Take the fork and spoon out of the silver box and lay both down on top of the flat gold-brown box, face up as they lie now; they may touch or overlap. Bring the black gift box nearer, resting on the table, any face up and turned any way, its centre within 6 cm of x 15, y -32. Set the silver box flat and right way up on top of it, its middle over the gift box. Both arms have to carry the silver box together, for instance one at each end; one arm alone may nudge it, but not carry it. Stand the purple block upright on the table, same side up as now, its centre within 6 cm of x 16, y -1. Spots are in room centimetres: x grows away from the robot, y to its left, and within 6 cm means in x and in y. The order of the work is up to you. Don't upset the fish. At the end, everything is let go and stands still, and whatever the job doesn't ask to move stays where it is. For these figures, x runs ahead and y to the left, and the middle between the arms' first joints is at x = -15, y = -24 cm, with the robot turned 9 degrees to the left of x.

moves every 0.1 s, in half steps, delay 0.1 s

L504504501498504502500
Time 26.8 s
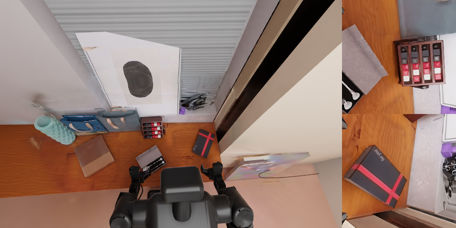C563 R565804307486559579598497519107e584742184 L449805302508559580600500490107e441743177

L506506501495508503500
L519516506484522509481e424514535
L531528508477534516481e399528558
L542530516472548521465
L548536517468554520476
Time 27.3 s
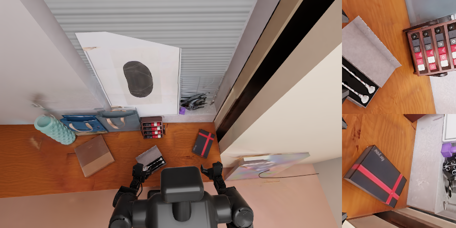C563 R565804307486559579598497519107e584742184 L453812300516572568596505473087e428746186

L546530525469556523465
L544534527469554525476
L543534529467554522465
L541534530469554523476
L529524530478544520475
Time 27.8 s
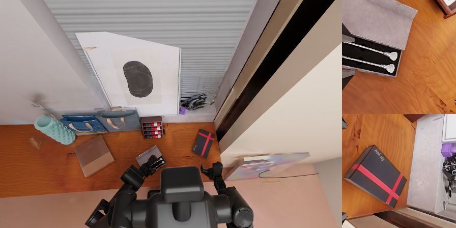C563 R565804307486559579598497519107e584742184 L466823301525593529571503430036e411757222

L521516526485532515486
L510508520492518509491
L504502513497508504500
L497500506
hold
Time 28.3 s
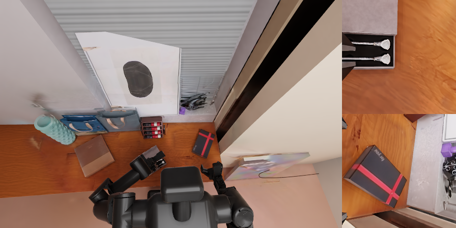C563 R565804307486559579598497519107e584742184 L470827304521597514556500417017e408757245

hold
hold
hold
L499516494
L498530489500504502500
L496538487
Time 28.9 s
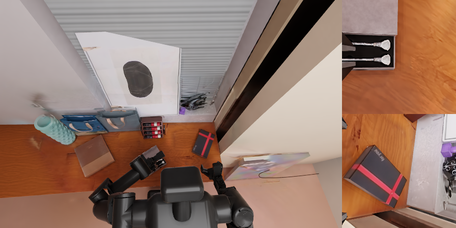C563 R565804307486559579598497519107e584742184 L470828304521597514555500417016e408757245

L497538493
L496532497
L501528496
L502520498
L504514499
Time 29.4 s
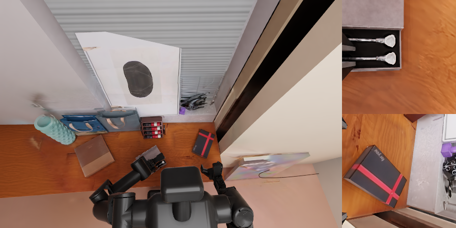C563 R565804307486559579598497519107e584742184 L469836303520597513554500416016e409757244

L505506497500498498492
L505502495500500498492
L505500497500500500486
L502500498500500500490
hold
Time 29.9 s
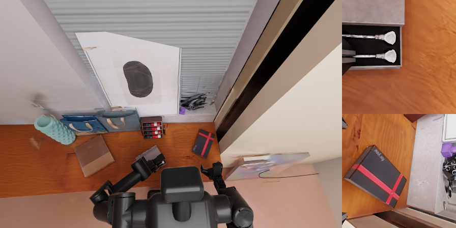C563 R565804307486559579598497519107e584742184 L469837302521597513554500416005e409757243

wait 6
L500482502
L500464502
L491430504
L476408508
L432426524502488500496
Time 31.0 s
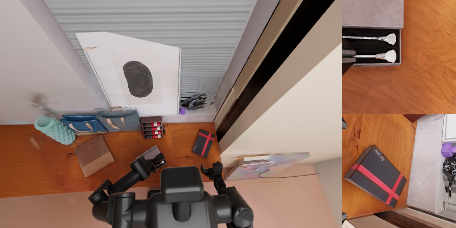C563 R565804307486559579598497519107e584742184 L468828302521597512554499416005e407756243

L396456531502478500496
L363486527500474502496
L353498525500474502496
L343506523500472502496
L347504524498472502496
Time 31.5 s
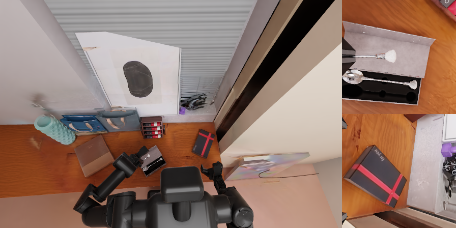C563 R565804307486559579598497519107e584742184 L441820310519597518569500428005e396746236

L345504524498472502496
L346502528500472502496
L347502526498472502496
L350502527498472502496e479468512
L348500530500472502496
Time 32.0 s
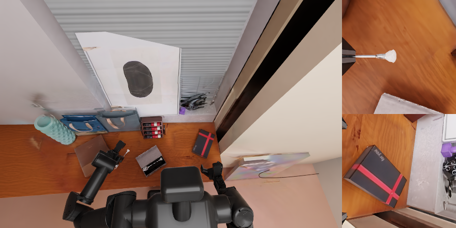C563 R565804307486559579598497519107e584742184 L404821316514597520584499446005e390738233

L345496536502472502496
L349494535502472502496
L351494535500472502496
L353494537500474500496
L352492541502472500496
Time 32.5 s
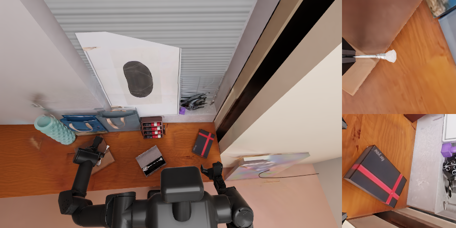C563 R565804307486559579598497519107e584742184 L366822323508597522595500468005e388735242

L385512537504478501496
L420530534504484499496
L461536523503492496496
L486528518
L497518514
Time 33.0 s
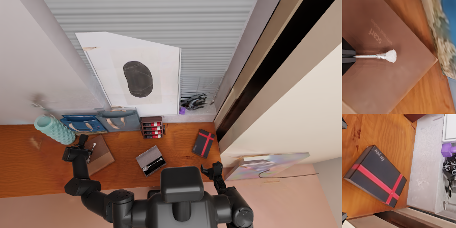C563 R565804307486559579598497519107e584742184 L342828328504597524598501481005e394736262

L500514508
L501504506500500498514
L503500505500500498513
L503496507500500500510
L504498503
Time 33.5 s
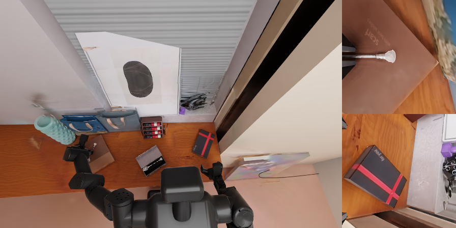C563 R565804307486559579598497519107e584742184 L342831329505597524598500481015e397736269

L502498502
hold
hold
hold
hold
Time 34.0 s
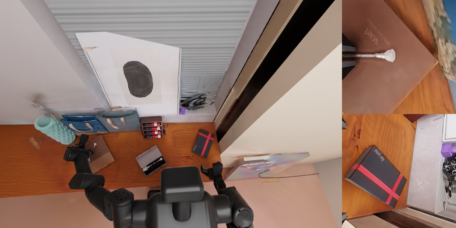C563 R565804307486559579598497519107e584742184 L342831329505597524598500481016e397736267

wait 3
L502478500
L502456500
L518446493500506500500
L539450487500510500500
L582476477500520502500
L616500469497526504500
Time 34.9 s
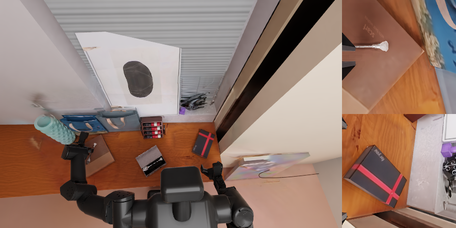C563 R565804307486559579598497519107e584742184 L349819330506597525597500477016e390734254

L640514459496530501500
L644514462498530500500
L643512464498532500500
L645512464498532500500
L647508467498530500500
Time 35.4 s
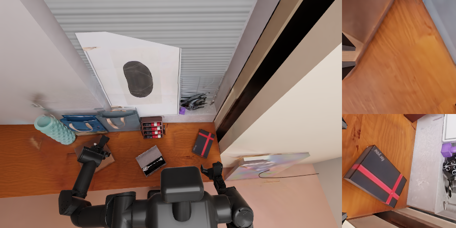C563 R565804307486559579598497519107e584742184 L383820324511597522588501453016e387734238

L648508469498530500500
L650508471498530498500
L650508473500530498500
L651504477502530498500
L653504478500532498500
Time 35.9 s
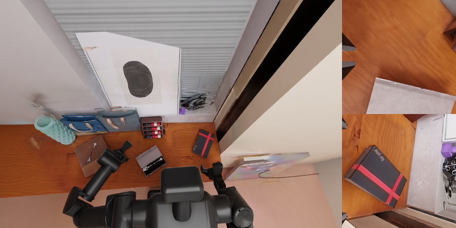C563 R565804307486559579598497519107e584742184 L419822316516597517573500432016e390739237

L652504480500532498500
L654502482502530498500
L648510483503524496500
L641520486501516496500
L602520489500508498500
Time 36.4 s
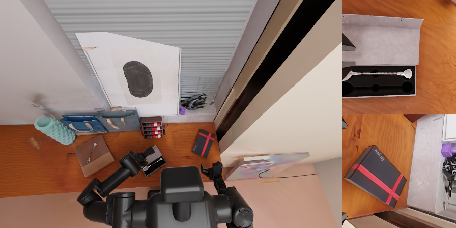C563 R565804307486559579598497519107e584742184 L455825310519597513555500417016e399749245

L568516495
L527510499
L512504500
hold
hold
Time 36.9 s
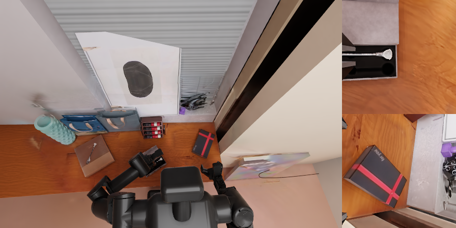C563 R565804307486559579598497519107e584742184 L466827308521597513553500415016e406755248

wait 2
L500514500
L496526497
L498534491
L498536491
L499532494
L501526496
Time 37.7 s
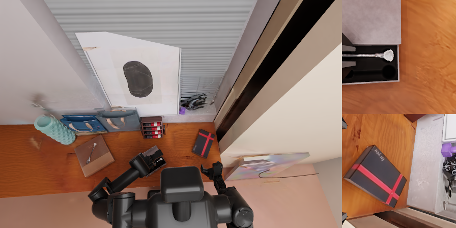C563 R565804307486559579598497519107e584742184 L466834309520597513553501415016e407756246

L502518498
L503514496
L498508500500500500493
L498504502498500500493
L497502504500500500486
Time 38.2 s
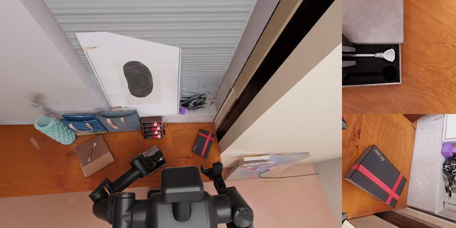C563 R565804307486559579598497519107e584742184 L466837308520597513553500415012e408756246

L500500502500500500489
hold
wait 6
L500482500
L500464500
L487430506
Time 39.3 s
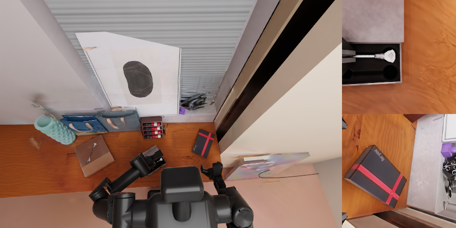C563 R565804307486559579598497519107e584742184 L466835308520597512553499415005e407755246

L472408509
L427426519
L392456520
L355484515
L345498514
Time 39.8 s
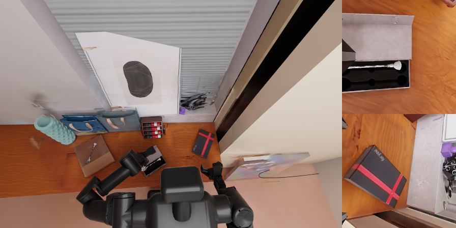C563 R565804307486559579598497519107e584742184 L451820311522597513553499415000e397746245

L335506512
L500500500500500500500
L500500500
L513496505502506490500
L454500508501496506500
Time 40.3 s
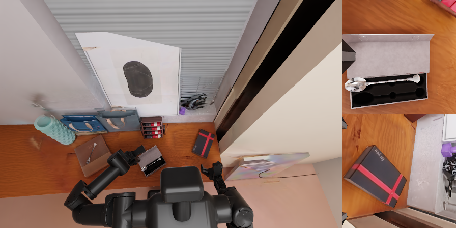C563 R565804307486559579598497519107e584742184 L436820313524596513552498415000e389737241

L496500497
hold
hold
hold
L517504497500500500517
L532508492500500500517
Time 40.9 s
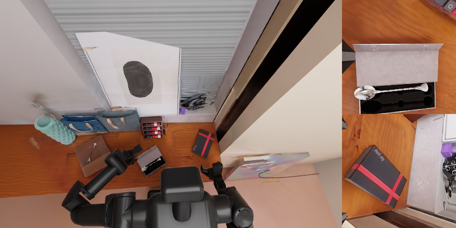C563 R565804307486559579598497519107e584742184 L433820313522597513553499415001e389736240

L576516484500500500514
L608522480500498502505
L627522475
L620518480500500498500
L582512487
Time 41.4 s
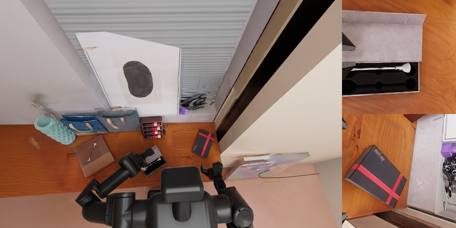C563 R565804307486559579598497519107e584742184 L453825308520597513555500416017e398748243

L552506494
L516502501
L506500501
hold
hold
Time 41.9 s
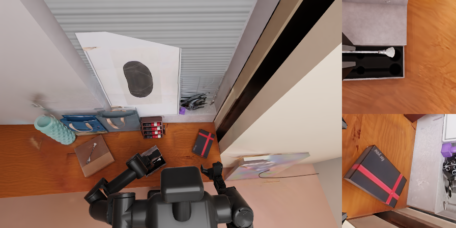C563 R565804307486559579598497519107e584742184 L463826306521597513554499416017e404753245

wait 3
L500514500
L500528500
L499536496
L499536494
L499532494
L501526494
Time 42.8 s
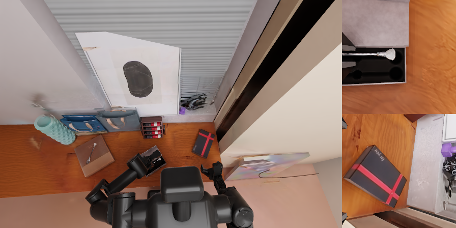C563 R565804307486559579598497519107e584742184 L462833307520597513554500416017e405754244

L501520496
L501514496
L495508503500500502492
L492504509500500502492
L497500507500500500485
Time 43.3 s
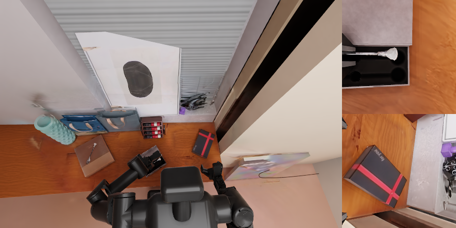C563 R565804307486559579598497519107e584742184 L462836307520597513554500416013e406755244

L500500502500500500489
hold
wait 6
L500482500
L500466500
L487432506
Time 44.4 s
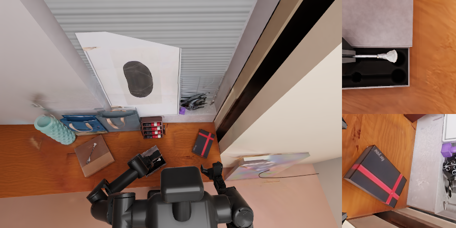C563 R565804307486559579598497519107e584742184 L462835307519597512554500416005e405754244

L472410509
L429428519504498499496
L396458523
L358486518502494502496
L348498516502494502496
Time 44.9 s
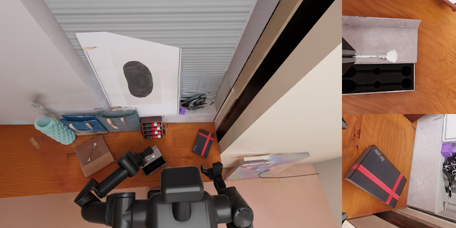C563 R565804307486559579598497519107e584742184 L448820310522597514555499416005e395744242

L341504513502494502496
L341504511500494502496
L343504511500494502496
L345502514500494502496
L343502513500494502496
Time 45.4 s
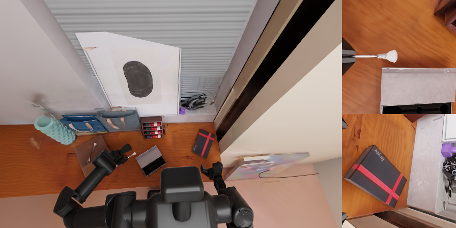C563 R565804307486559579598497519107e584742184 L412820315523596516558500418005e384727235

L344500516500494502496
L346500516500494502496
L350498521502494500496
L353498523504492501496
L357500526504492499496
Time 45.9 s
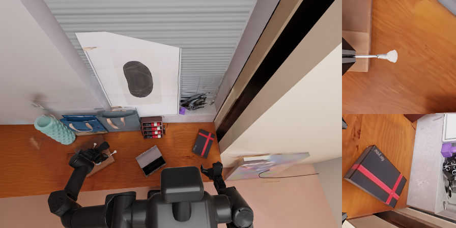C563 R565804307486559579598497519107e584742184 L374821318522596516560499420005e383725239

L389516526504494499496
L422534526504494499496
L465534522505496497496
L486524522505496497496
L493514515
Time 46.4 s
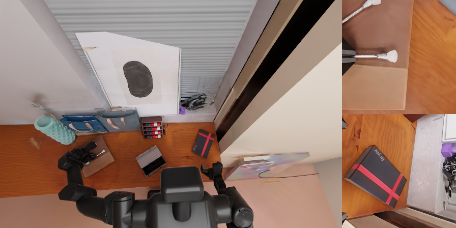C563 R565804307486559579598497519107e584742184 L352828320522596517563500422005e391735254

L498510512
L500506508502500500514
L503502507500498500512
L503500505500500500510
hold
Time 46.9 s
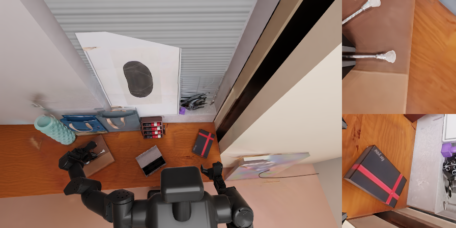C563 R565804307486559579598497519107e584742184 L352831322522596518563500423015e394736262

hold
hold
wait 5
R498504510498498500500 L498478500
R499506518 L498454500
R495514558492494499500e548552568 L517446485
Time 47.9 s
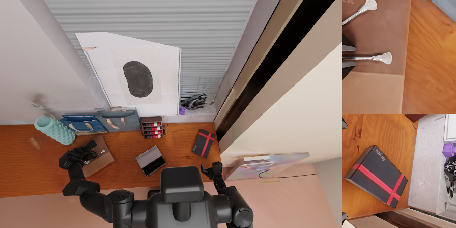C563 R565805308486560579598497520107e585744187 L352827323523595519564500423016e392735258

R492528588485488495500e560580613 L539450475500502498500
R490526630485482491500 L585476457501508496500
R484530648483482495500 L612500444501508494500
R487526658483482493500 L637516432498510491500
R488526661483484493500 L639518431497508493500
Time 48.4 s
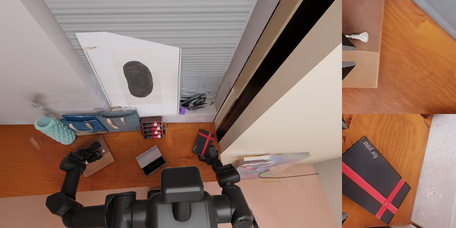C563 R563816331480574564595498532107e593761218 L371818319527593525563502422016e382724237

R487528658481484492500 L642514435500508492500
R487530656481482492500 L643514433500508492500
R488530650483484493500 L643516431500508492500e501492462
R491532643485488493500 L645514432500508490500e509518453
R492524606493494497500 L647510442502504488500
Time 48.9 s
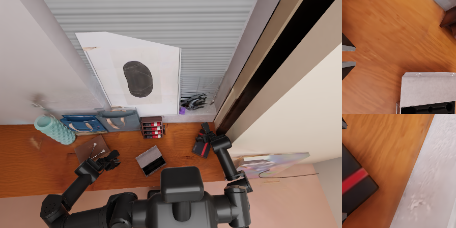C563 R560827367477586546589500545107e593763264 L405820307534590526559502419016e379713228

R495514570 L646506448504506489500
R496510530 L648504448504506489505
R498502510 L648506450504504489505
L642512460504504491500
L633520464503504493500
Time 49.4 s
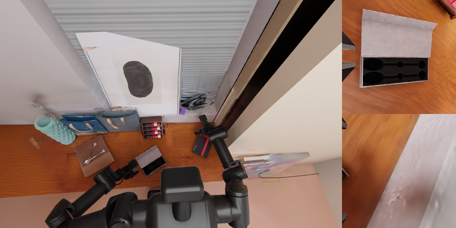C563 R559830379477587544589500547107e588758279 L440823294541587529556501417020e383721222

L600516478503502494500
L568512486
L531506496
L515500497
hold
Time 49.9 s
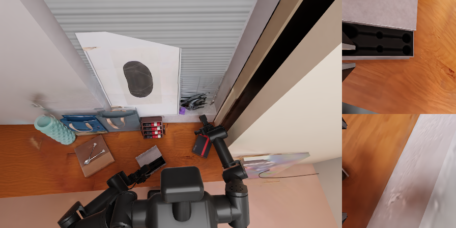C563 R559830379477587544588500547107e588758279 L458826290544585529555501417020e389733219

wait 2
R500518500
R498536500
R500554490
R503560486
R502542466
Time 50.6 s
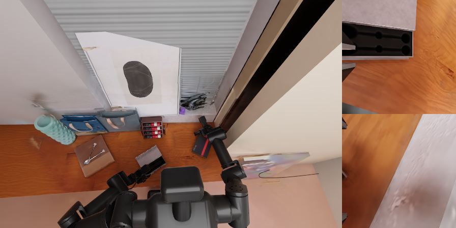C563 R559837379477586545588500547107e587758278 L458826290544585529555501417020e389733219

R500522447
R484508432
R475506418
R460506409
R462506407
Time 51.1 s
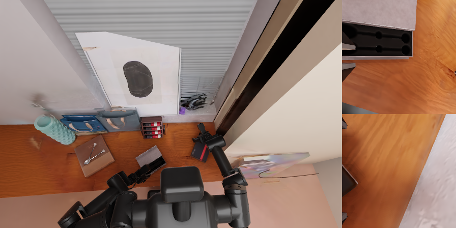C563 R555840365477587544588499547107e588763267 L458826290544585529555501417020e389733219

R460506407
R459506407
R459506407
R458506409e503506429
R465506416e506502438
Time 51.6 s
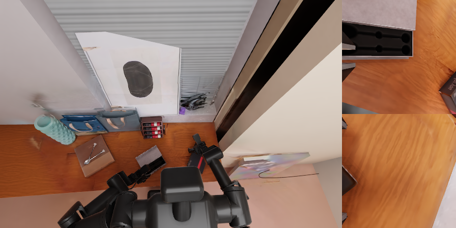C563 R545840344477586545589499547107e588768249 L458826290544585529555501417020e389733219

R470506423
R481506450
R487504469
R496502489
R497502493
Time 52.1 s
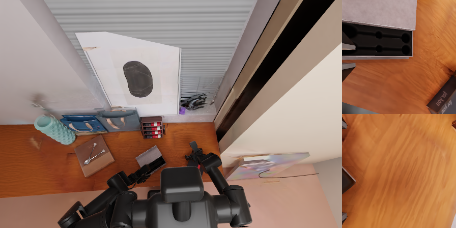C563 R540841332477587544588500547107e588768239 L458826290544585529555501417020e389733219

R499502496
R499502496
R499502496
R499502496
R501502496
R501502496
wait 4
R500482502
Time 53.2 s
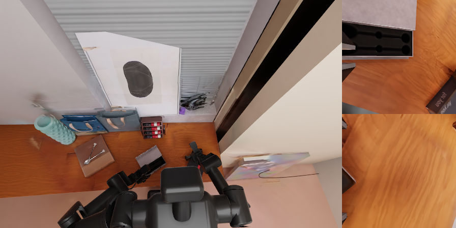C563 R540841331477587544588500547107e588768239 L458826290544585529555501417020e389733219

R499464506
R495430515
R490406521
R477424516506484501493
R468452506506470503493
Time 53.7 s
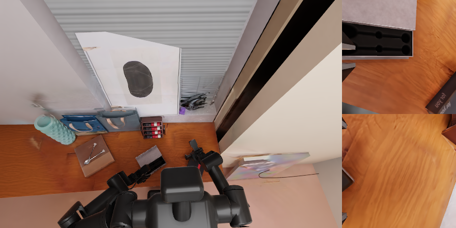C563 R537829331476587542587501549106e589768242 L458826290544585529555501417020e389733219

R456480488504450501481
R441486481504436501485e582456583
R433492475504426499475e575448600
R433492475504422499483
R428492474504422499475
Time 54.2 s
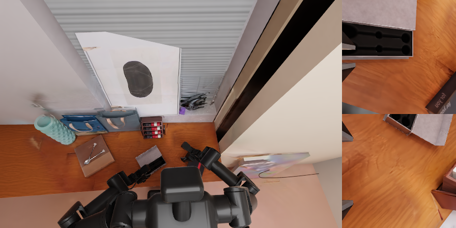C563 R522824324455586524551503586079e603760258 L458826290544585529555501417020e389733219

R429492476506422499483
R427492476506422501475
R429494475504424501483
R425492476504424501475
R423492475506422501483
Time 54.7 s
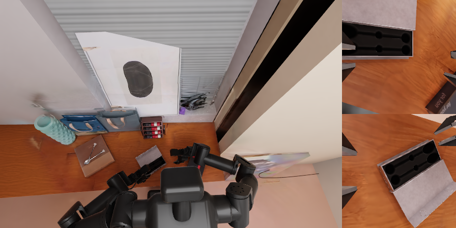C563 R503824314448585489483502599043e601751280 L458826290544585529555501417020e389733219

R421500477506438501482
R417510476504456501490
R435512480502478500494
R454512487502492500500
R478508498
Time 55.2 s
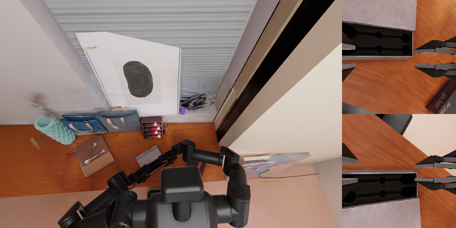C563 R485825307456585471445501584022e584750291 L458826290544585529555501417020e389733219

R490500500
R497498504
R497498504
R497498504
R497498504
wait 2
R500512502 L500514500
R498526500 L502528500
R501534496 L500536500
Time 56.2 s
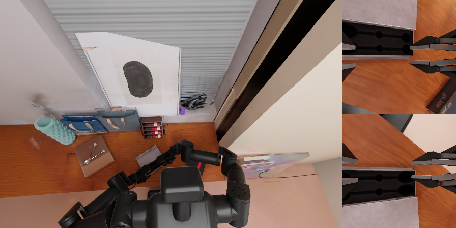C563 R483828307456585471445499583022e582751291 L458828289544585529555501416020e389734218

R501534494 L500534502
R501530496 L500528502
R501526496 L500524502
R501518496 L499516504
R500514498 L497512504
